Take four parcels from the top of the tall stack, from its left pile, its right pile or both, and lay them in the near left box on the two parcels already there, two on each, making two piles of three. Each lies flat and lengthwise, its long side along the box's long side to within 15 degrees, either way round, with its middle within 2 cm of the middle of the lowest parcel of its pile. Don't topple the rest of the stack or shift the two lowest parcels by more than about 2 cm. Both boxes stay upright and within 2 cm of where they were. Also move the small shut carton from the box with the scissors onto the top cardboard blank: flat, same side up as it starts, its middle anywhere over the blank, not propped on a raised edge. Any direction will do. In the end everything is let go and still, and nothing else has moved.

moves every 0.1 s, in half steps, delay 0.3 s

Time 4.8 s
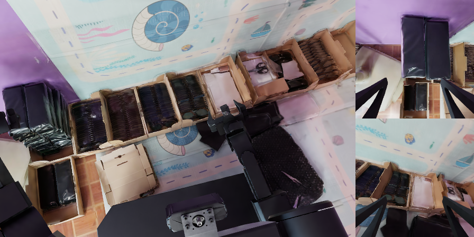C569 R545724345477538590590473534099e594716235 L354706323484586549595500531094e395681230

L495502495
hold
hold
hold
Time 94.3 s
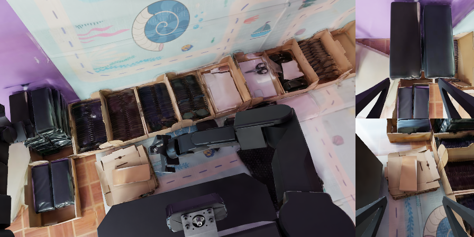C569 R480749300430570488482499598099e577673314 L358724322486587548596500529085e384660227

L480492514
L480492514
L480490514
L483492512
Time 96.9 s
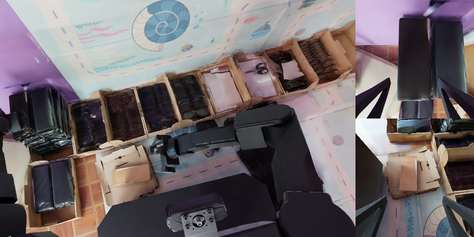C569 R480749300430570488482499598099e577673314 L350726331486586548595499530084e387660240

L498506500
hold
hold
hold
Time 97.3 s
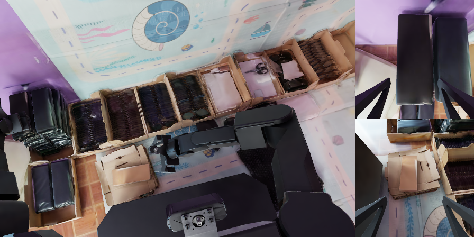C569 R480749300430570488482499598099e577673314 L350729331486586548595499530084e388661242

L497508505
L498516510
L499516506
L500518502
L494514501
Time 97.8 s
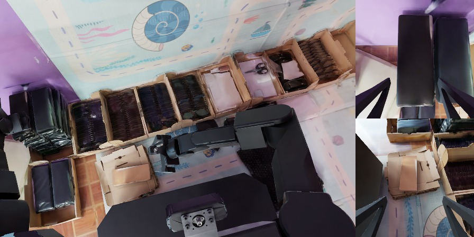C569 R480749300430570488482499598099e577673314 L349730332486586549596499529084e389661243

L493516502
L497510503
L498512501
L496512501
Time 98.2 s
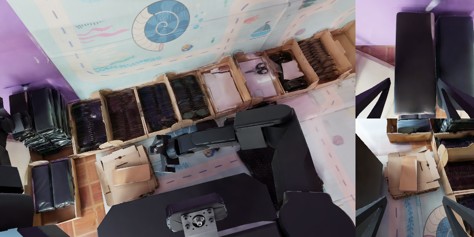C569 R480749300430570488482499598099e577673314 L349733333486586549596499529084e391661247

L497516503
L500510502
L498506500
L497502497
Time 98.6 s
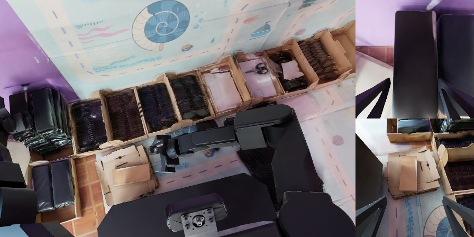C569 R480749300430570488482499598099e577673314 L349735334486586549596499529084e392661250

hold
hold
hold
L502500500500500500460
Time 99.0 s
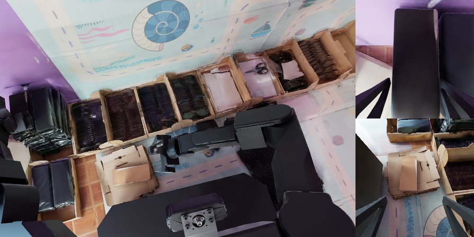C569 R480749300430570488482499598099e577673314 L349736334486586548595499530084e393661252

L500500500500500500460
L502500500500500500460
L500500500500500500460
L502500500500500500460
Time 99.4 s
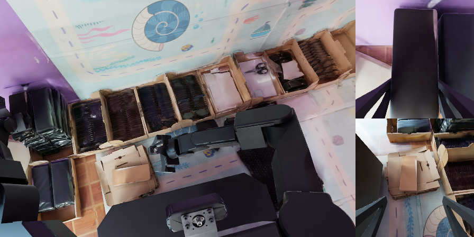C569 R480749300430570488482499598099e577673314 L349736334486586548595499530072e393661252

hold
hold
hold
hold
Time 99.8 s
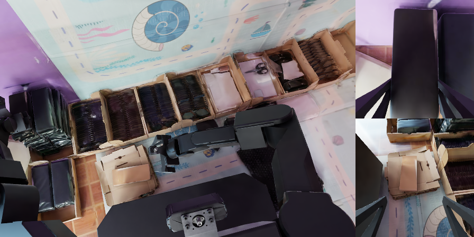C569 R480749300430570488482499598099e577673314 L349736334486586548595499530072e393661252

hold
hold
hold
hold
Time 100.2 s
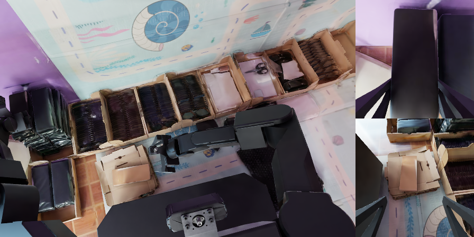C569 R480749300430570488482499598099e577673314 L349736334486586548595499530072e393661251

L503468488
L506436477
L511436455505506505490
L512454441504506507490
L531478440501508504490
L533488440501508504490
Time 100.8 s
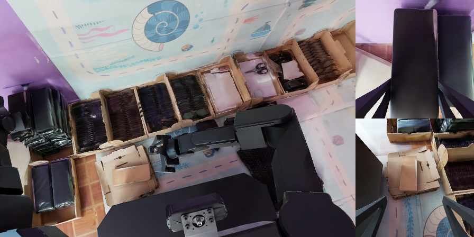C569 R480749300430570488482499598099e577673314 L350730331485587546595500531072e389661243

L533488440501508504490
L523492430499504506490
L520492429499504506490
L525492430501506504490e491480426
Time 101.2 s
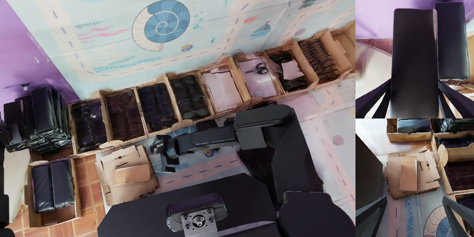C569 R480749300430570488482499598099e577673314 L354726318483587547596504529072e384659225

L523492432501504506490e492476430
L523496430
L525494430499504504490
L520492429497504505490
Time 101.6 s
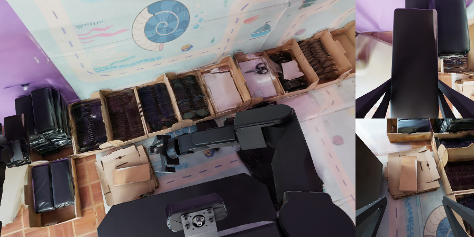C569 R480749300430570488482499598099e577673314 L357726304480586546596507528072e381655211

L520506429497504505490
L521514433499504506490
L523524432
L520536437
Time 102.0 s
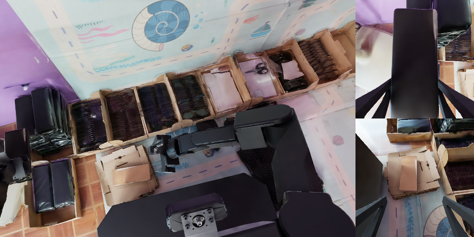C569 R480749300430570488482499598099e577673314 L361726290477586546596511527072e380648201

L514546444
L511554445498500501490
L510562449
L511568455
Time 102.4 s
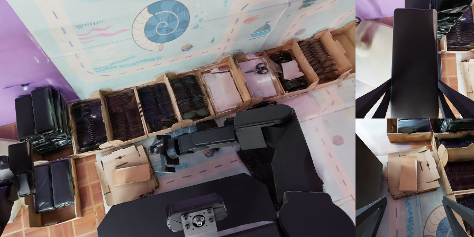C569 R480749300430570488482499598099e577673314 L364731278476585547596512526072e379642196

L505564464
L497554468
L490544475495498503490e508534492
L489538485
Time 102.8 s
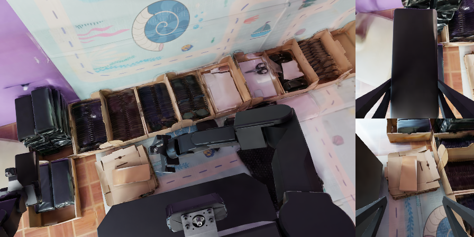C569 R480749300430570488482499598099e577673314 L367741272476584548596513525072e380645195

L491538487
L488526491
L483520492
L487520493
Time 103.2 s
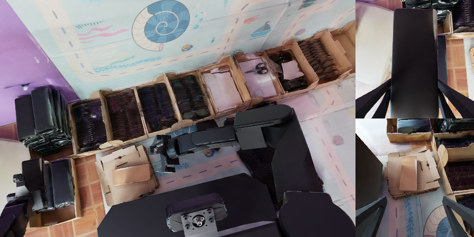C569 R480749300430570488482499598099e577673314 L369750268476585546596513525072e381651194

L489520493
L489520493
L489518495
L488512497
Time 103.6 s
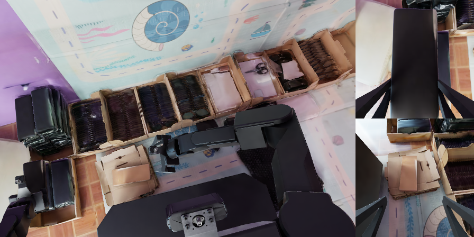C569 R480749300430570488482499598099e577673314 L368753267476585546596513525072e382654194

L490506500
L487500501
L488502499
L490502500
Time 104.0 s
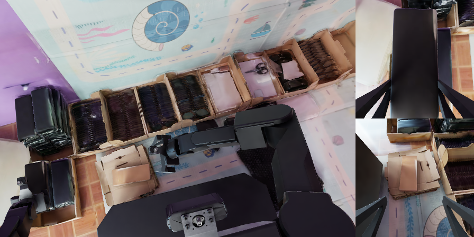C569 R480749300430570488482499598099e577673314 L368755266476586546596513526072e383656194

L492502500
hold
hold
hold
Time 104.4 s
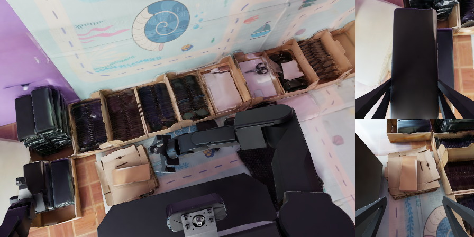C569 R480749300430570488482499598099e577673314 L367755267475585546596514526072e383656194

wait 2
L499520504
L496536507
L497538503
L494532499
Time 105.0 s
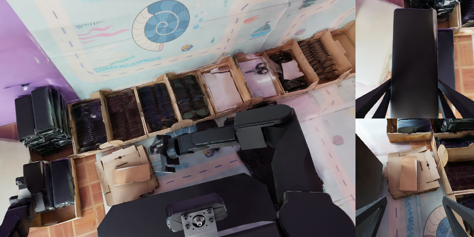C569 R480749300430570488482499598099e577673314 L366756267475585546596514526072e383657195

L489524501
L486520507
L495518505
L496514499
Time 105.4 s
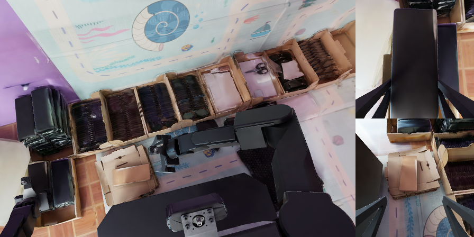C569 R480749300430570488482499598099e577673314 L367763268475585546596514525072e385663196

L496510501
L493510504
L492512506
L495512505
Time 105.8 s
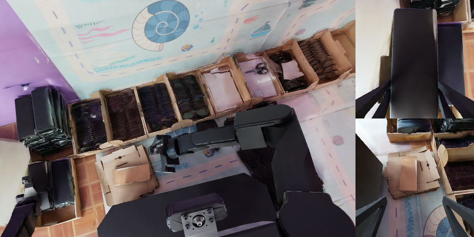C569 R480749300430570488482499598099e577673314 L366766269475585546596514526072e386666198

L494508501
L496502499
hold
hold
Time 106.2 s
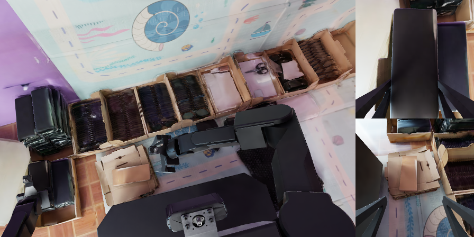C569 R480749300430570488482499598099e577673314 L365768270475585546596514526072e386668199

hold
L506498501500500500514
L514498503500500500510
L516498504500500498509
L517498504
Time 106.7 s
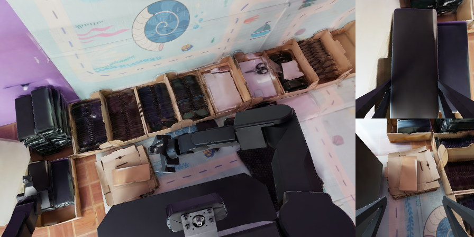C569 R480749300430570488482499598099e577673314 L365768270475585546595514526072e387668199

L514500501
L512500501
L512468501
L512434501
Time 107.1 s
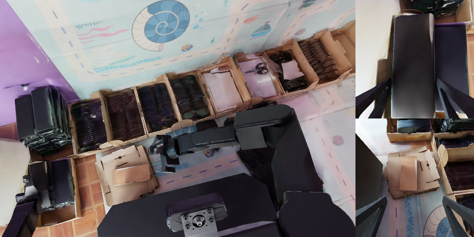C569 R480749300430570488482499598099e577673314 L365768270474585546595514527080e386667199

L512400503502504492500
L503384503505504489500
L503390505508504485506
L506404501507504481506
L509448498503504486500
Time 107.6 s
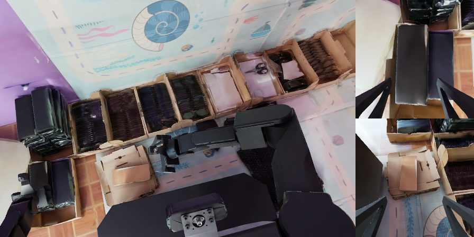C569 R480749300430570488482499598099e577673314 L367756270478586546596510528080e383658197

L503482497
L505500497
L507504496
L507504496
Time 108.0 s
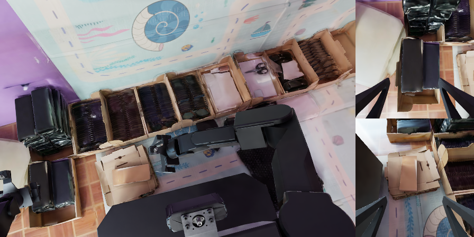C569 R480749300430570488482499598099e577673314 L366740271486586549596500527086e380643194

L507504496
L506502499
L506500501
hold
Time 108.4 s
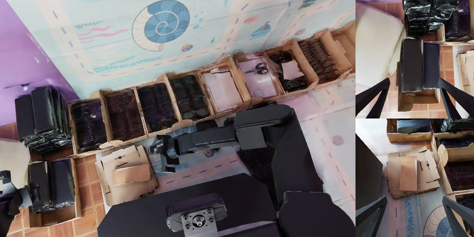C569 R480749300430570488482499598099e577673314 L366740270486586549596500527086e380643194

hold
hold
hold
L502492527
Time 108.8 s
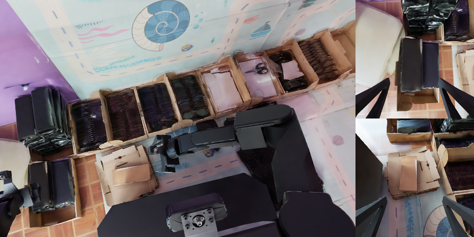C569 R480749300430570488482499598099e577673314 L367741270487586549597500526086e380643194

L505484555
L506472586506498501500
L498466590506496501500
L496470575
L494474573
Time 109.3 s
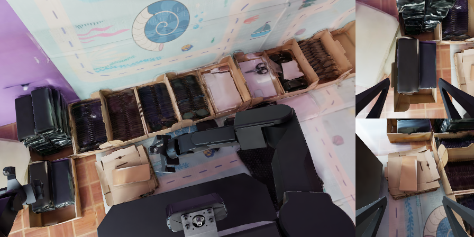C569 R480749300430570488482499598099e577673314 L369741275488588546597499525086e380647195

L487476569501494504500
L489476569503494503500
L495478569
L492484564
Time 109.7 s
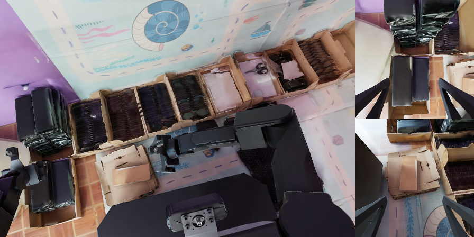C569 R480749300430570488482499598099e577673314 L371735290488587548597499526086e381654200

L491482564
L492478566501494502500
L490480566500494502500e512530552
L496482567
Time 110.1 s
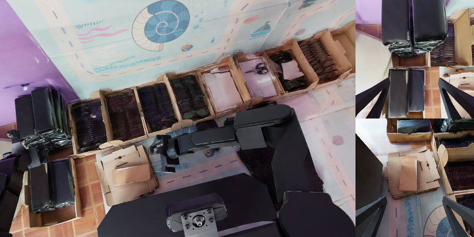C569 R480749300430570488482499598099e577673314 L372730303488586549596499526086e383660208

L496484567
L485476560500494502500
L482476555500494502500
L492490541
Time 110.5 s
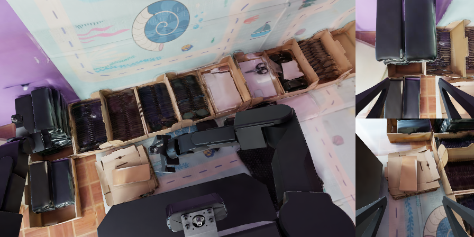C569 R480749300430570488482499598099e577673314 L374728315487587548596499528086e385666217

L491496529
L490496524
L488492524
L489494520
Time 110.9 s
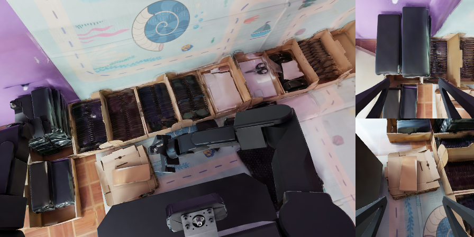C569 R480749300430570488482499598099e577673314 L373724325486586549596499529086e387667226

L490496516
L488496514
L490494514500496502500
L492494515
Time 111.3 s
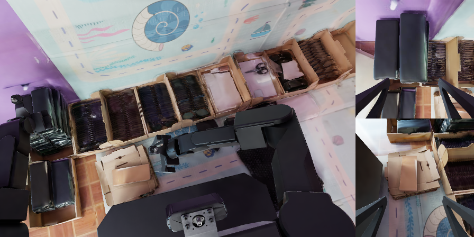C569 R480749300430570488482499598099e577673314 L373722330486586549596499529086e388667230

L491496510
L488498505
L486500499
L488500499
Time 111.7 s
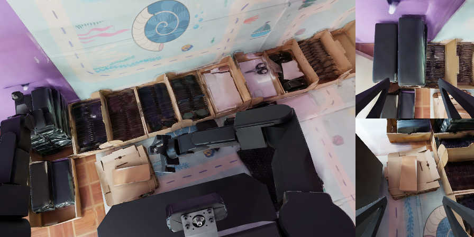C569 R480749300430570488482499598099e577673314 L374722332486586549596499529086e388667232

L490500500
L490498500
L494498501
L496498499
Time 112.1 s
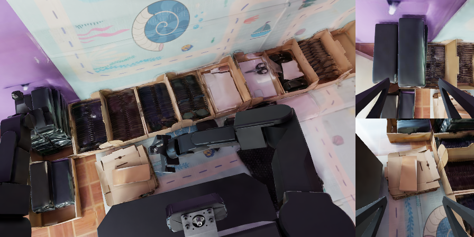C569 R480749300430570488482499598099e577673314 L374722332486586549595499530086e388667232

hold
hold
L491512520500500500508
L482528539500500500508
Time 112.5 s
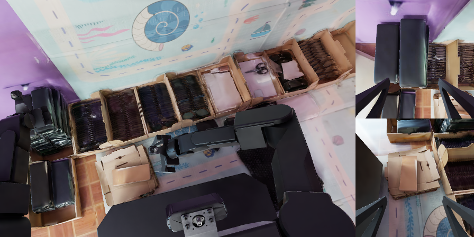C569 R480749300430570488482499598099e577673314 L373722333485586548595499530086e389667234

L482542547500496498508
L487548536
L487542519
L487534509
L492530508
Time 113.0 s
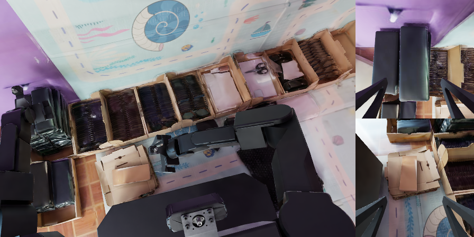C569 R480749300430570488482499598099e577673314 L370726340485586549595500530095e391668241

L497530505
L503520505
L501514504
L501512506
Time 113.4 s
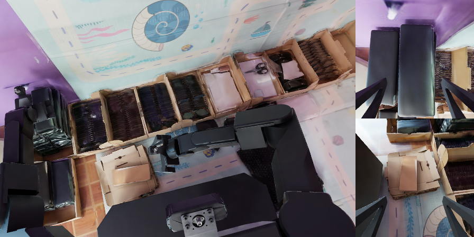C569 R480749300430570488482499598099e577673314 L368732342484586549595500532096e394668246

L502518507
L504518507
L502520507
L501512504
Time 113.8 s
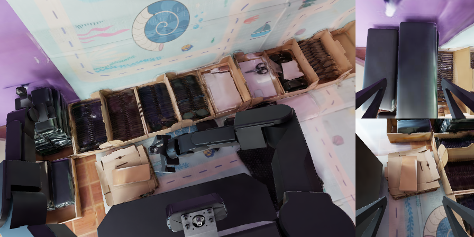C569 R480749300430570488482499598099e577673314 L367735343484586548595500532096e395669249

L501508502
L502504500
L504502501
L505502503
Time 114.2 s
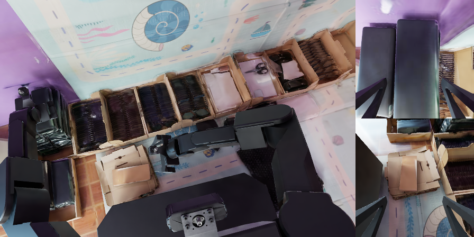C569 R480749300430570488482499598099e577673314 L367737344484586548595500532096e396669251

L505500503
L505500503
L504500501
hold
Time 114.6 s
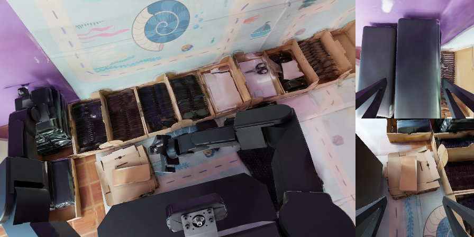C569 R480749300430570488482499598099e577673314 L367737344484586548595500532096e396669251

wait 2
L502500500500500500460
L502502500500500500460
L502500500500500500460
L502502500500500500460
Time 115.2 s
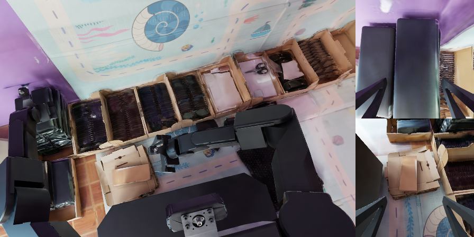C569 R480749300430570488482499598099e577673314 L367737344484586548595499532090e397669251

L502500500500502500460
L502500500500500500460
hold
hold
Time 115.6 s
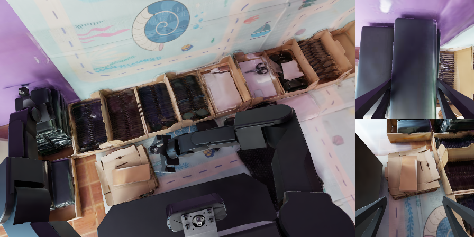C569 R480749300430570488482499598099e577673314 L367738344484586548595499532074e397669251

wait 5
L503468488
L505438479
L509436457504506501490
L502456435
L510478426500504500490
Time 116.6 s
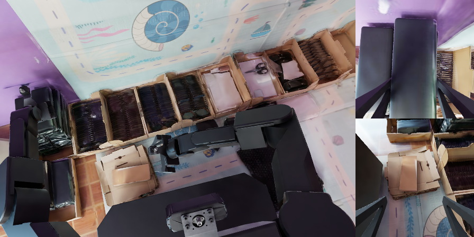C569 R480749300430570488482499598099e577673314 L370735344485587547595500532074e396669249

L521490431500506500490
L522486435504506501490
L515490430
L511492422500504500490
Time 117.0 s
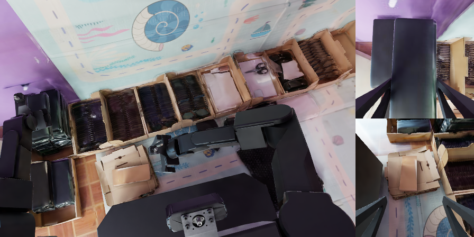C569 R480749300430570488482499598099e577673314 L372728332485587547596500530074e389668234

L514490425
L513488429e489488427
L516492428500504500490e493486428
L518494428
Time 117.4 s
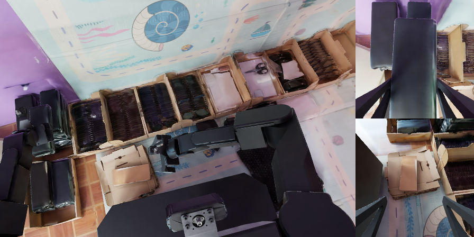C569 R480749300430570488482499598099e577673314 L376728318487587548596500527074e386667220

L512494427500504502490
L509500428
L513510429
L515520430500502500490
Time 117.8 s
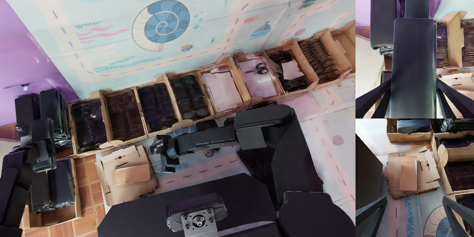C569 R480749300430570488482499598099e577673314 L380728304488587548597499525074e384664207

L513532437
L506540442
L505544446
L504552451
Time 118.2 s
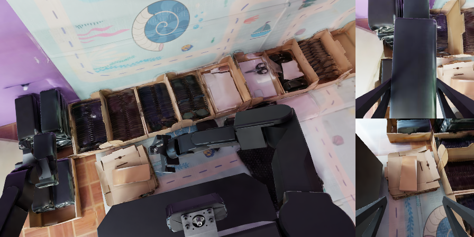C569 R480749300430570488482499598099e577673314 L383732291489586550597499524074e383659198

L499554463
L496556468
L493552469
L492548473494498501490
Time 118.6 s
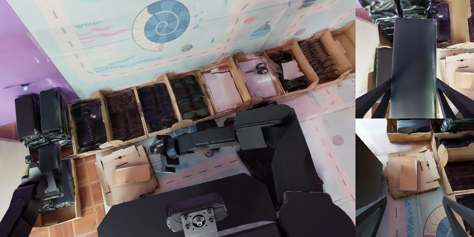C569 R480749300430570488482499598099e577673314 L385740283489585551597499523074e384659193

L488540483
L487536486e511526497
L488530489e511524497
L490526489
